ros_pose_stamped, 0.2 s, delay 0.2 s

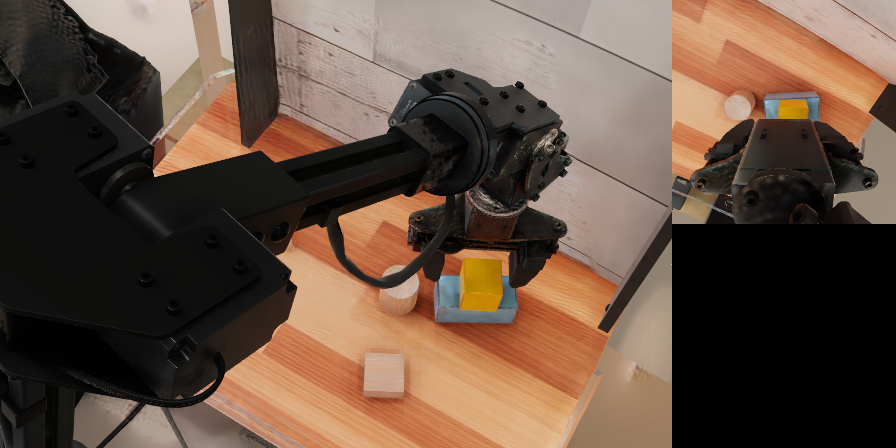R 327 -94 84, 1 1 -100, 44 -90 0, 52. Camera 29 -154 631, 43 25 -86, 50 -86 0
pose: {position: {x: 0.3265, y: -0.0941, z: 0.0843}, orientation: {x: -0.974, y: -0.227, z: -0.008, w: 0.003}}
gripper: {position: 0.0522}

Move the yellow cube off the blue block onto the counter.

pose: {position: {x: 0.3293, y: -0.0989, z: 0.0825}, orientation: {x: -0.974, y: -0.227, z: -0.001, w: 0.003}}
gripper: {position: 0.0525}
